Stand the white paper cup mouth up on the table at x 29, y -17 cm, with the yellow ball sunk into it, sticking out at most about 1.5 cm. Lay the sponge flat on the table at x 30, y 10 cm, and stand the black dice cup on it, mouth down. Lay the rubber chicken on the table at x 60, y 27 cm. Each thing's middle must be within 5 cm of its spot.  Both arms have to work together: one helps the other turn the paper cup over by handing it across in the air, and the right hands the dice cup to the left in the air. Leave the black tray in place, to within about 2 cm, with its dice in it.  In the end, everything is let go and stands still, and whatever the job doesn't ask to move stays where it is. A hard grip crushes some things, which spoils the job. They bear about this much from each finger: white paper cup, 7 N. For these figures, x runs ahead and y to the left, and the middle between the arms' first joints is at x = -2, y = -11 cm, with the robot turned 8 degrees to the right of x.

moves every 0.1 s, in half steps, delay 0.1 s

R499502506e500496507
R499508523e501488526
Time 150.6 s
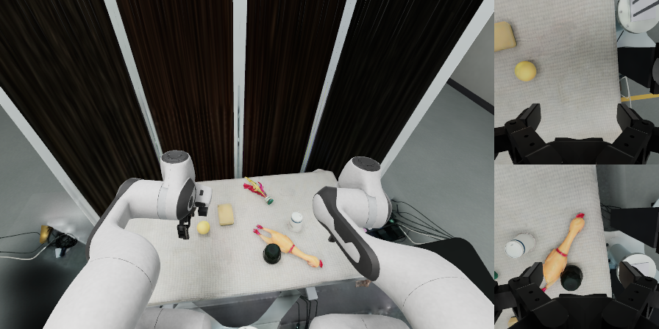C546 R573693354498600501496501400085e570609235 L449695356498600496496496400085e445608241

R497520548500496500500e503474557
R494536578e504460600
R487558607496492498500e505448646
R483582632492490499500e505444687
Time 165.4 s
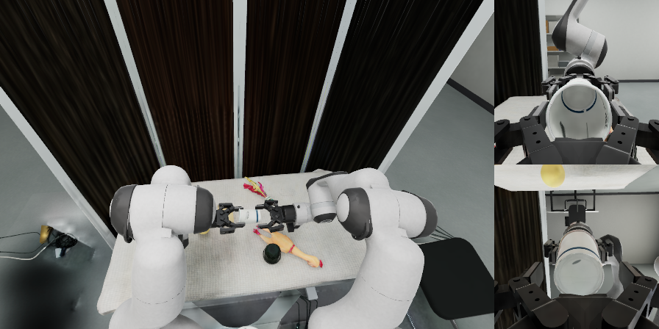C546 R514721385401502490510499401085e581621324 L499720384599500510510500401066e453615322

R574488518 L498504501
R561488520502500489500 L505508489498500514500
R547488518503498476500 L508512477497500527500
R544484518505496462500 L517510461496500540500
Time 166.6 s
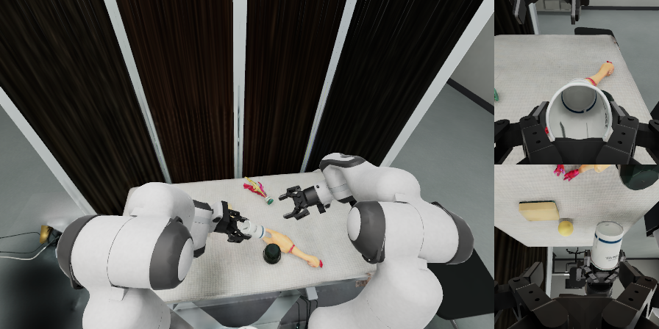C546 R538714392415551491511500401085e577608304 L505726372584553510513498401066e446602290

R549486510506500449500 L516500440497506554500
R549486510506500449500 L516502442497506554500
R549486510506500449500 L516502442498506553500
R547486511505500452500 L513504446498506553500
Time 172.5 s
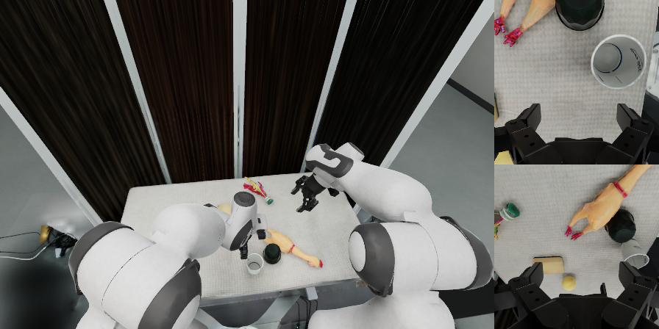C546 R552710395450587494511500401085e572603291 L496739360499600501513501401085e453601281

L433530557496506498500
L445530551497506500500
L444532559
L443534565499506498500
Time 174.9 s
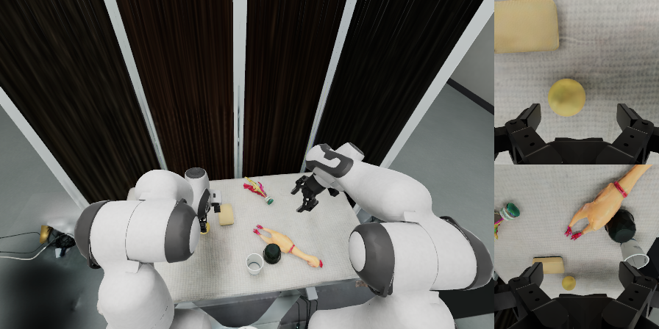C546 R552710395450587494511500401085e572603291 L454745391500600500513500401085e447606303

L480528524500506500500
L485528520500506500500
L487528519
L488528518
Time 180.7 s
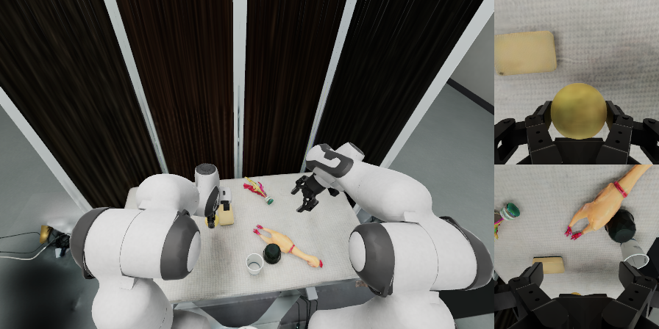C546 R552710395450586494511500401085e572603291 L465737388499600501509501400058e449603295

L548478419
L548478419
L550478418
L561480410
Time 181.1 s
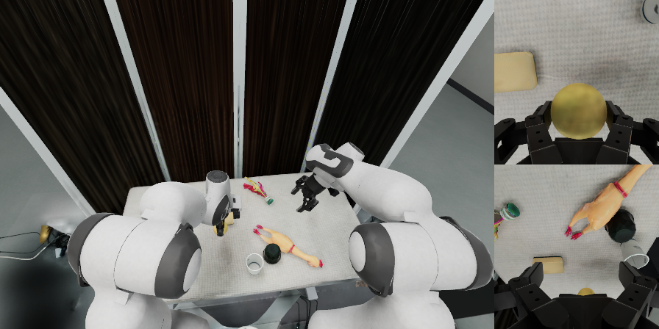C546 R552710395450586494511500401085e572603291 L474737379499600500509500400058e451602290

L547480425
L551480423
L551480420
L558482412
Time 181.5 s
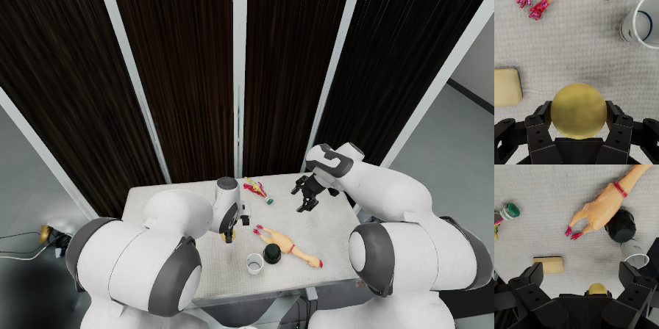C546 R552710395450586494511500401085e572603291 L483737371499600499509499400058e452602286

L541482427
L543482426
L541482427
L543484426
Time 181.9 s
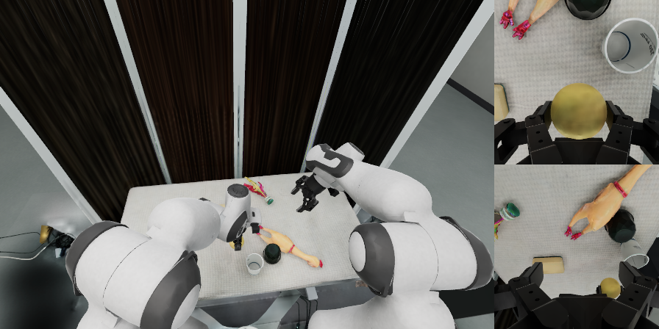C546 R552710395450586494511500401085e572603291 L492737364499600499509499400058e452601282

L538484429
L530484435
L521484443
L514484451
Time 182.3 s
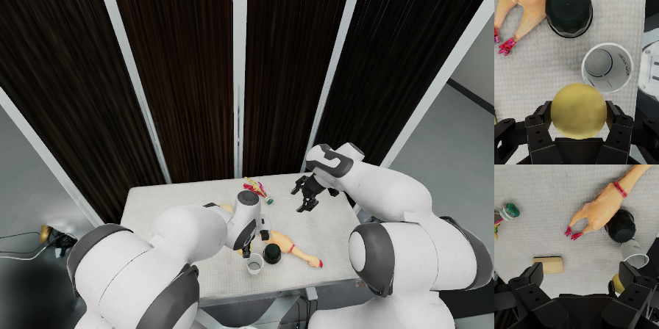C546 R552710395450586494511500401085e572603291 L500737357499600499509499400058e453601279

L508486455
L504486460
L501486463
L501486463
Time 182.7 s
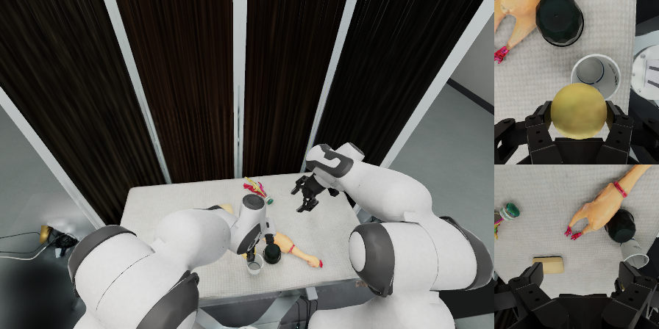C546 R552710395450586494511500401085e572603291 L504737353499600499509499400058e453601277

L501486463
L501486463
L494486467
L489486471
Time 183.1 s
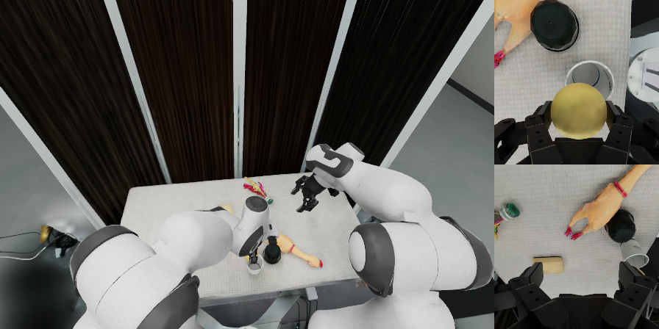C546 R552710395450586494511500401085e572603291 L506737351499600499509499400058e454601277

L484486474
L484486477
L484486477
L486484480
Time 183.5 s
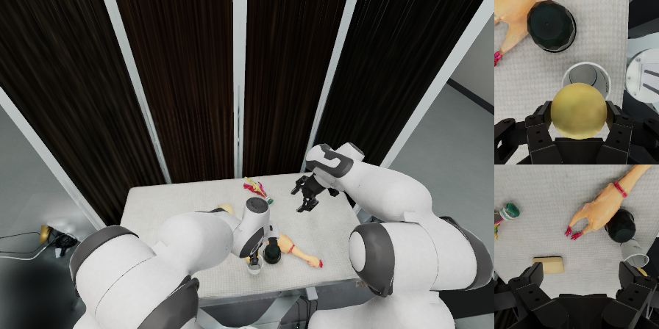C546 R552710395450586494511500401085e572603291 L506737350500600498510498400058e453601276

L487482489
L493480500
L496484505
L500490507
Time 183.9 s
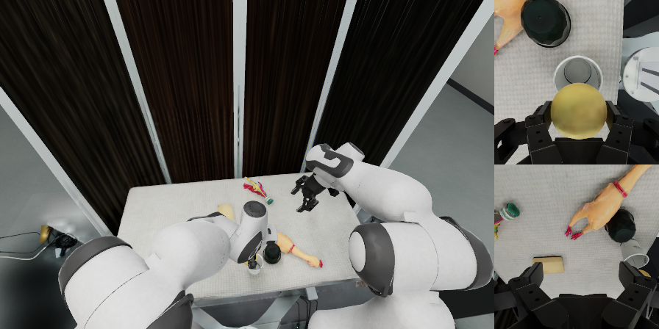C546 R552710395450586494511500401085e572603291 L505735347500600500510500401058e452601271

L501498504
L502504503
L503506500
L504506502
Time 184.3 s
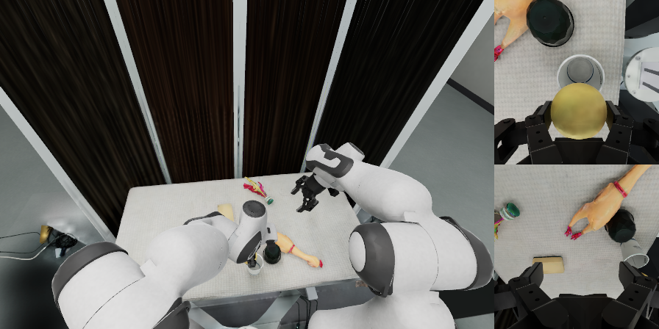C546 R552710395450586494511500401085e572603291 L504734348500600502511502401058e451601269

L505506504
L505504504
L505504504
L507504503
L505504504
L505504504
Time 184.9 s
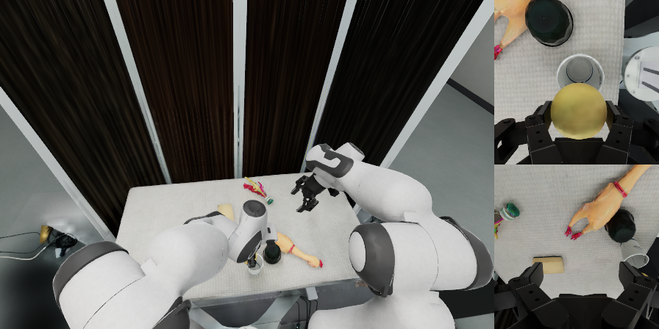C546 R552710395450586494511500401085e572603291 L504734348500600501511501401058e452601270

L502504503
hold
hold
hold
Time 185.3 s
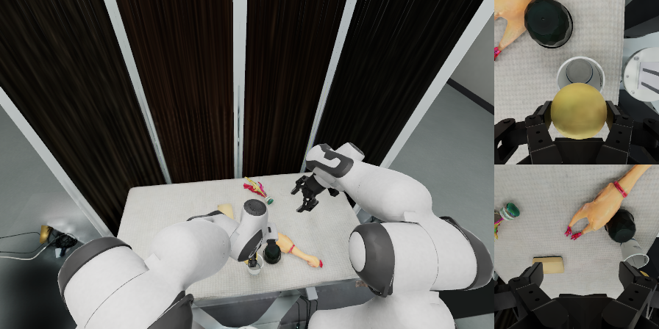C546 R552710395450586494511500401085e572603291 L505735348500600500510500401058e452601271

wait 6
L519504499
L538512498
L540526498
L536542499
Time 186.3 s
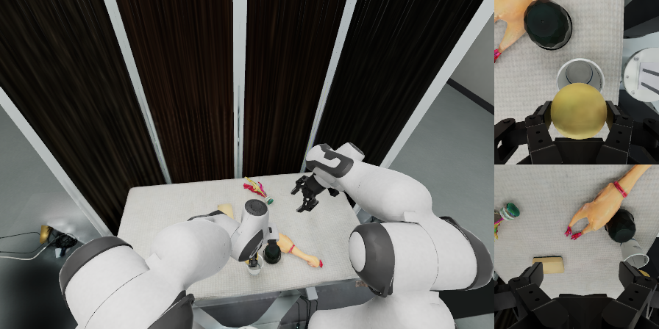C546 R552710395450586494511500401085e572603291 L506735348500600500509500400058e453601272

L526554502
L516558501
L510556503
L508552504
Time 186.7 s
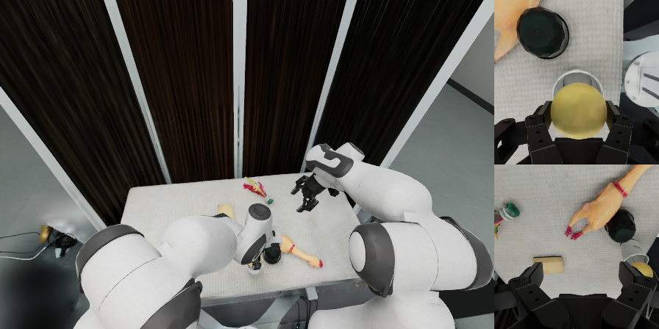C546 R552710395450586494511500401085e572603291 L509740347500600500508500400058e455601277

L508540504
L508530504
L508518504
L508510504
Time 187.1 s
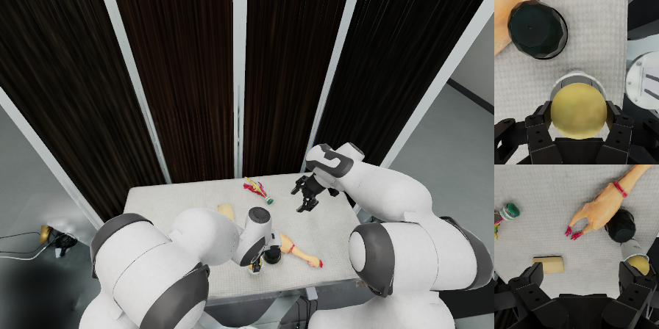C546 R552710395450586494511500401085e572603291 L509745348500600499508499400058e457602283

L508506504503496500527
L507506503503496500527
L507506503501496502527
L506506501501496502515
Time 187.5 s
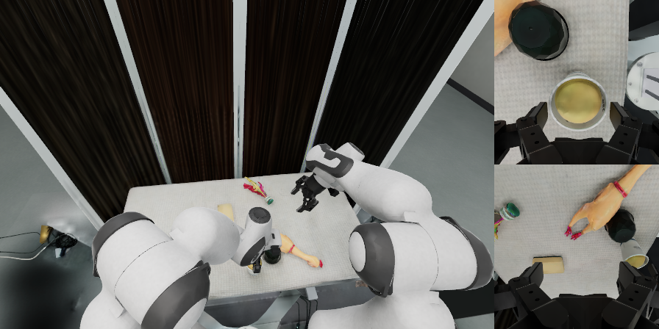C546 R552710395450586494511500401085e572603291 L510745348500600500509500400076e457602284

L500480510
L492452520500500500500
L481456535498518497500
L469464546495534496500
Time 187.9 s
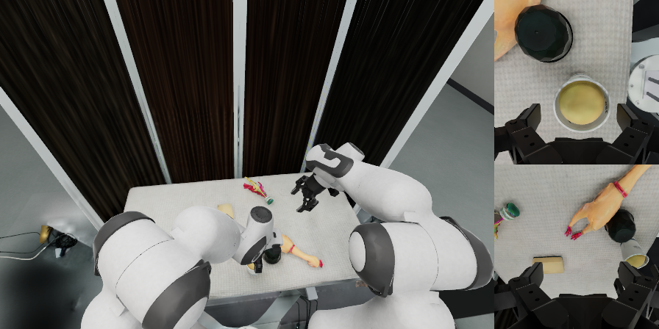C546 R552710395450586494511500401085e572603291 L511744350500600500510500400085e457602284

L456478558494548495500
L449492566493552493500
L450504572490554493500
L454512574488556494500
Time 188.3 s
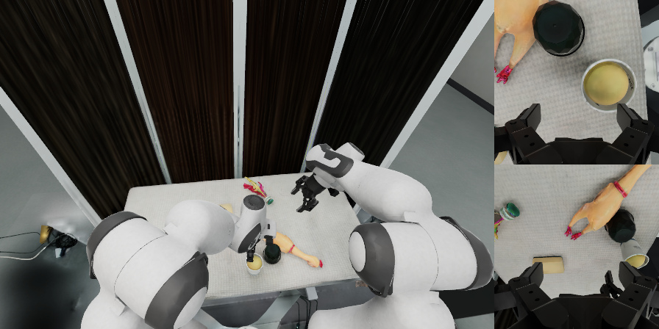C546 R552710395450586494511500401085e572603291 L505741359502600501488501401085e456602286

L461520577487556492500
L462522578487556492500
L463522580487556492500
L463520580487558492500
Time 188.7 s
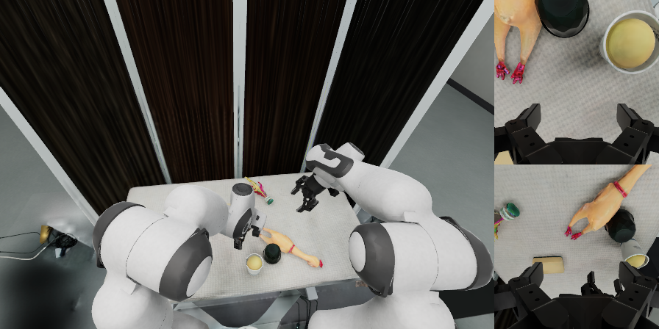C546 R552710395450586494511500401085e572603291 L498744371503600497462499408085e456604295

L463518580487558492500
L463516580489558491500
L462516581489558491500
L460516582489558491500
